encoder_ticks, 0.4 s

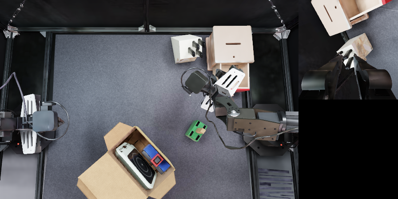R joints -4 -17 32 -47 79 35, 178 -220 210, 71 -6 -70, -62 42 -66, 18. L joints 1 -48 41 2 71 -4, 17 267 228, 4 -45 -89, 99 10 -1, 0. Camera -3 -1 857, 14 0 -99, 0 -100 0
2007,1858,2410,1509,2943,2451,18,2059,1498,2512,2071,2854,2000,0

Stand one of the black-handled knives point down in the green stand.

1887,1860,2331,1590,2889,2527,17,2059,1498,2512,2071,2854,2000,0
